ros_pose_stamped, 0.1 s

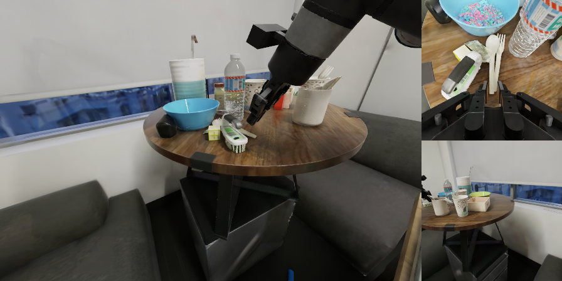R 488 198 60, 51 0 -86, 18 -98 11, 17. Camera 276 481 178, 73 -50 -47, -59 -81 -5
pose: {position: {x: 0.4879, y: 0.1980, z: 0.0605}, orientation: {x: 0.958, y: 0.103, z: 0.265, w: 0.027}}
gripper: {position: 0.0170}

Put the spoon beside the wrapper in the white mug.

pose: {position: {x: 0.4873, y: 0.1983, z: 0.0584}, orientation: {x: 0.959, y: 0.104, z: 0.263, w: 0.028}}
gripper: {position: 0.0173}
